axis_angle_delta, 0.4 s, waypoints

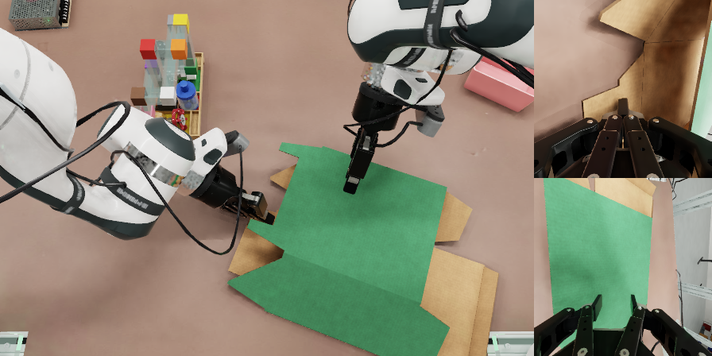R 318 -165 126, -60 21 -77, -73 27 63, 50. L 283 -17 15, -26 -73 -64, -22 -60 77, 0. Camera 20 -6 834, 40 -1 -92, -1 -100 1

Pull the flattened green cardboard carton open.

right position: 6.0 -0.2 -0.5; rotation: 0.15 0.92 -0.37 0.9; gripper: 5.0
left position: 0.1 0.3 -0.5; rotation: 0.99 0.13 -0.10 0.3; gripper: 0.0
